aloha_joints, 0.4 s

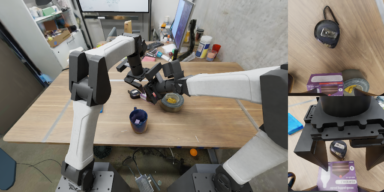R joints 29 96 59 -2 -18 -19, 363 -3 95, 49 63 -60, 82 -58 6, 67. L joints -22 129 124 -77 7 -77, 401 20 124, 8 -16 -98, 81 -57 16, 74. Camera -61 26 545, 69 2 -73, 2 -100 -1
[-0.385, 2.247, 2.157, -1.341, 0.118, -1.342, 1.00, 0.504, 1.670, 1.025, -0.039, -0.323, -0.325, 0.90]

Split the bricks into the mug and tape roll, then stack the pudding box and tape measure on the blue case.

[-0.400, 2.265, 2.104, -1.358, 0.080, -1.352, 1.00, 0.503, 1.669, 1.024, -0.039, -0.325, -0.325, 0.35]
